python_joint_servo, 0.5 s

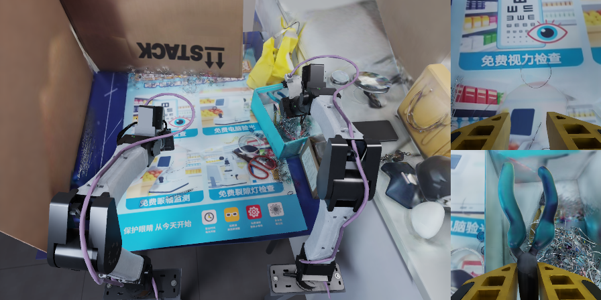R joints -4 111 94 -36 -12 -13, 510 -232 153, 60 16 -79, 23 -97 -2, 14. L joints -9 87 59 -21 -9 -9, 407 193 142, 68 4 -73, 6 -100 0, 27. Camera -114 12 837, 56 -3 -83, -4 -100 1
right.servo_j([-0.068, 1.941, 1.633, -0.620, -0.201, -0.224])
right.gripper.move(0.014)
left.servo_j([-0.150, 1.510, 1.037, -0.361, -0.149, -0.157])
left.gripper.move(0.027)

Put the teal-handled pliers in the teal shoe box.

right.servo_j([-0.046, 2.296, 2.200, -1.149, -0.138, -0.254])
right.gripper.move(0.000)
left.servo_j([-0.001, 1.501, 1.047, -0.347, 0.118, 0.132])
left.gripper.move(0.028)
